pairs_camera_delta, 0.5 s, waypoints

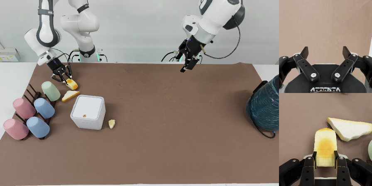R -450 -71 1084, 48 77 42, -61 64 -48, 31. L 198 -137 843, -36 58 73, -11 -80 59, 87. Camera 879, 3 -59 -80

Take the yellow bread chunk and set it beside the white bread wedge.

R: position x=-3 y=+3 z=+3 rotation rx=-0.2 ry=-1.0 rz=+0.1 grip=-24 | L: position x=+1 y=+0 z=+0 rotation rx=-0.1 ry=-0.1 rz=-0.2 grip=+1
